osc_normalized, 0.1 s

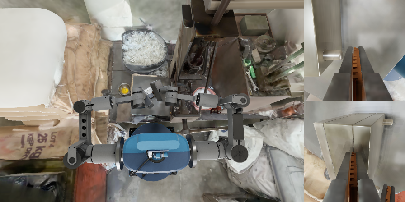R 401 -4 201, 29 33 -90, -81 -41 -41, 0. L 341 32 178, 11 -19 -98, -86 -51 0, 0. Camera 17 27 1223, 30 -2 -96, -3 -100 1

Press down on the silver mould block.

[0.000, 0.000, 0.000, 0.000, 0.000, 0.000, 1.00, 0.003, 0.001, 0.000, 0.000, 0.000, 0.000, 1.00]
